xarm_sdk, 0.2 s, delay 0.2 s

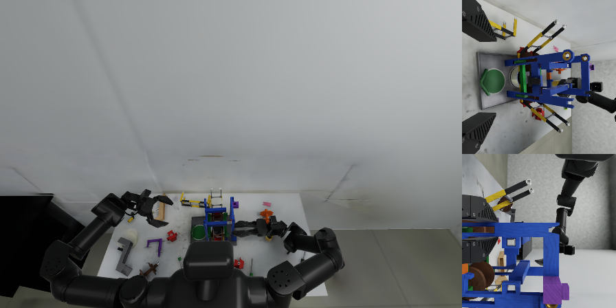R 318 -109 163, -5 100 0, 100 5 0, 24. L 383 224 216, -3 -82 -57, -100 4 0, 107. Camera -91 -56 1232, 67 -3 -74, -2 -100 2
right.set_servo_cartesian([318.0, -109.1, 163.0, -72.7, -89.9, -14.4])
right.set_gripper_position(189)
left.set_servo_cartesian([383.2, 223.6, 216.2, 179.9, -55.0, -92.3])
left.set_gripper_position(842)

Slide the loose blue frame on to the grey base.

right.set_servo_cartesian([316.7, -97.2, 162.9, -48.5, -89.8, -38.5])
right.set_gripper_position(0)
left.set_servo_cartesian([383.2, 223.6, 216.5, 179.8, -54.9, -92.2])
left.set_gripper_position(836)
